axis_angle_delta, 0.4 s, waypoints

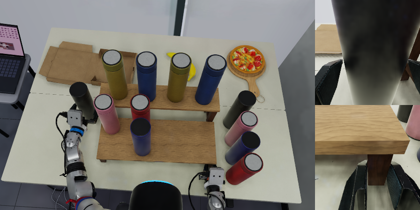R 256 -206 23, 96 0 -29, 0 -100 0, 20. L 442 291 97, 99 -13 -11, -13 -99 1, 81. Camera -10 11 1029, 45 0 -89, 4 -100 2

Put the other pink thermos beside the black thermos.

right position: 0.0 0.0 0.0; rotation: -0.29 0.96 -0.02 0.1; gripper: 0.0
left position: -0.1 0.2 0.4; rotation: 0.15 -0.96 -0.22 1.0; gripper: 8.2
